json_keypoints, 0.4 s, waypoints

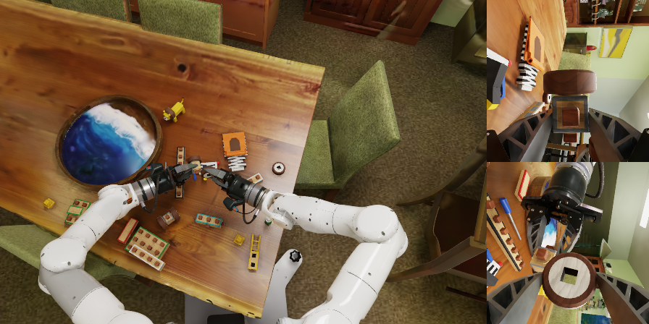R 504 69 191, 52 85 -13, 5 12 99, 51. L 542 127 145, 45 -88 -16, 11 -13 99, 31. Camera 55 -39 1285, 41 -1 -91, -4 -100 -1
{"right": {"points": [441.9, -32.9, 207.1, 502.1, 64.3, 156.1, 505.4, 73.2, 226.8]}, "left": {"points": [487.8, 232.3, 164.4, 544.8, 123.8, 169.9, 539.2, 130.4, 119.7]}}

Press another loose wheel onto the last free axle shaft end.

{"right": {"points": [435.2, -4.7, 175.2, 495.7, 93.4, 130.8, 498.3, 100.6, 188.4]}, "left": {"points": [487.8, 232.3, 164.5, 544.1, 124.6, 163.8, 539.9, 129.6, 125.8]}}
